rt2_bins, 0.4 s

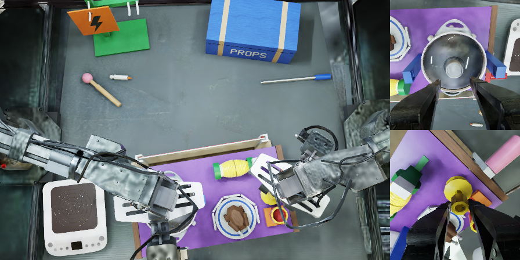R -137 -151 180, -3 0 -100, -60 -80 2, 23. L -157 74 234, -12 -2 -99, -14 99 0, 39. Camera -163 12 949, 21 1 -98, -2 -100 -1

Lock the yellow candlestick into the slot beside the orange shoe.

0 128 128 124 128 128 128 255 128 128 128 128 128 128 94
